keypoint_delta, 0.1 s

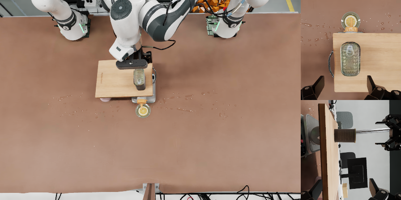R -172 903 628, 0 -4 -100, -7 -100 4, 85. L -75 772 432, 5 100 1, -100 5 0, 80. Camera 1063, -2 95 32, 100 2 0

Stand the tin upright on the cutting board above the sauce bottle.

R500500500500500500500500500 L499476495502503496510497500
